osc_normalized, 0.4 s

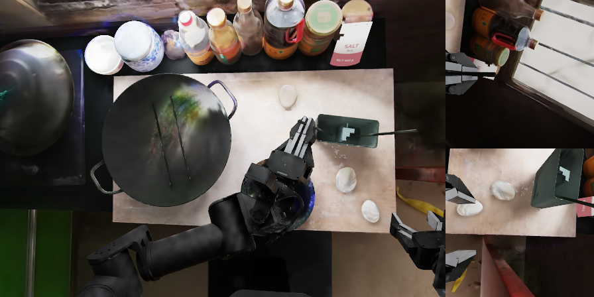R 162 -311 143, 46 4 -88, 9 -100 0, 68. L 362 -74 220, 92 -39 -11, -31 -85 43, 6. Camera 280 12 871, 5 14 -99, 1 -99 -14

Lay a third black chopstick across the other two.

[0.000, 0.000, 0.000, 0.000, 0.000, 0.000, -0.28, 0.009, 0.257, 0.551, 0.030, 0.016, -0.019, 1.00]
